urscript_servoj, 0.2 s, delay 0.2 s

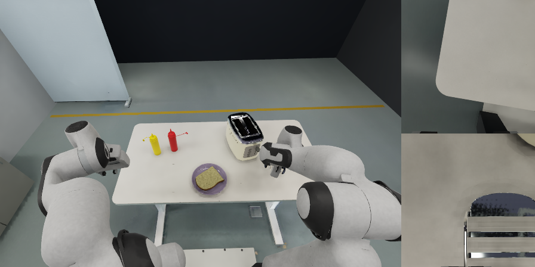R joints 4 -1 -13 -140 0 138 -27, 470 -322 92, -2 0 -100, 89 -45 -1, 2. L joints 20 -26 11 -139 5 113 63, 346 473 251, -1 0 -100, 19 -98 0, 35. Camera -83 61 961, 68 2 -74, 0 -100 -2
servoj([0.0619, -0.0211, -0.2221, -2.4442, -0.0052, 2.4066, -0.4635]) # right
rq_move(248) # right
servoj([0.3477, -0.4483, 0.1930, -2.4208, 0.0934, 1.9736, 1.0923]) # left
rq_move(139) # left

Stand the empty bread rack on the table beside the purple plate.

servoj([0.1091, -0.1555, -0.1538, -2.5747, -0.0301, 2.4205, -0.3288]) # right
rq_move(255) # right
rq_move(137) # left
